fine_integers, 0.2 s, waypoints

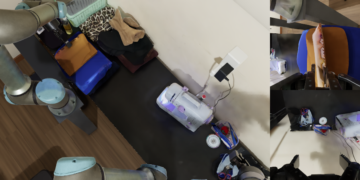R 374 -403 522, 49 0 -87, -2 100 -1, 88. L 220 581 156, 6 -72 -69, -6 69 -72, 19. Camera 71 -167 1397, 20 23 -95, 76 -65 0
37390,-40329,52154,-247,26267,-49,8759,21976,58112,15588,-1152,28590,-12150,1855

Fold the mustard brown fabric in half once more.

37392,-40329,52159,-248,26266,-50,8760,21929,58939,16635,-1152,28639,-12014,4785
